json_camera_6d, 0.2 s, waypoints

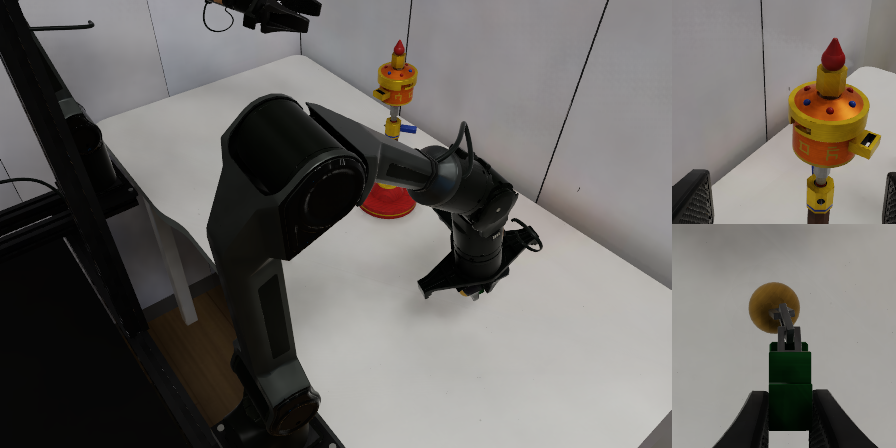R 198 87 746, 22 55 81, 90 -43 5, 13. L -46 -343 881, 94 33 -4, -27 66 -70, 59. Camera 702, 0 -72 -69
{"right": {"position": [0.198, 0.087, 0.746], "rotation": [-0.369, -0.718, 0.590, 0.903, -0.428, 0.045], "gripper": 0.013}, "left": {"position": [-0.046, -0.343, 0.881], "rotation": [0.206, -0.669, -0.714, -0.266, 0.664, -0.699], "gripper": 0.059}}

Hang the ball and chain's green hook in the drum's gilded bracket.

{"right": {"position": [0.194, 0.057, 0.759], "rotation": [-0.630, -0.472, 0.616, 0.719, -0.655, 0.234], "gripper": 0.000}, "left": {"position": [-0.047, -0.343, 0.881], "rotation": [0.211, -0.669, -0.713, -0.263, 0.663, -0.700], "gripper": 0.060}}
